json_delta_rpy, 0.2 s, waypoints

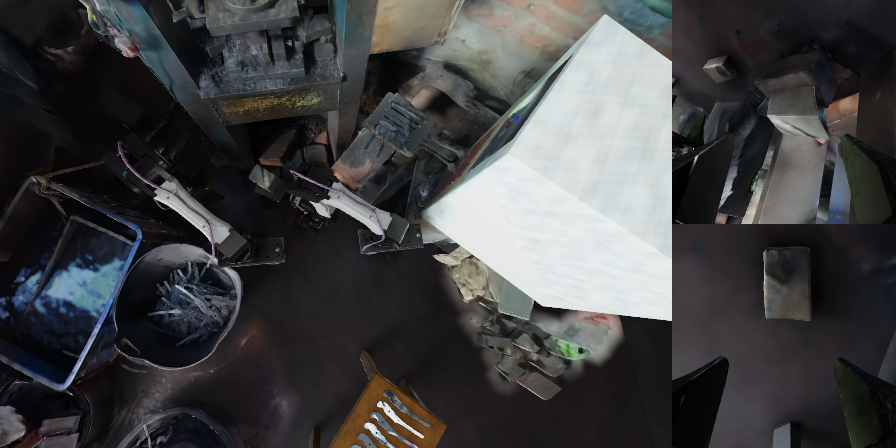R 150 11 162, 21 35 -92, 83 -55 -2, 87. L 278 397 278, -12 -29 -95, 85 46 -25, 86. Camera -92 -2 1323, 18 -6 -98, -10 -99 4

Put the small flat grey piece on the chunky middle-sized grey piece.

{"right": {"position": {"x": -7.2, "y": -4.6, "z": -5.6}, "rotation": {"roll": 6.8, "pitch": -3.2, "yaw": 0.3}}, "left": {"position": {"x": 0.3, "y": 0.2, "z": 0.1}, "rotation": {"roll": -0.1, "pitch": 0.1, "yaw": 0.0}, "grip": 1.00}}
